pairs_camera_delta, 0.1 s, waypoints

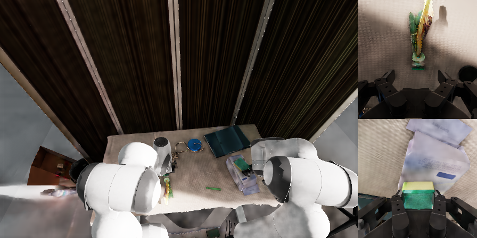R 424 314 1109, -26 31 91, -81 45 -38, 46. L -80 330 1107, 2 67 74, -98 16 -12, 85. Camera 1131, -2 -67 -74

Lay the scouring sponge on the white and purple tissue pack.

R: rotation rx=+0.0 ry=-0.1 rz=+0.2 grip=+39 | L: position x=+1 y=+7 z=+8 rotation rx=-0.3 ry=-0.2 rz=-0.5 grip=-23
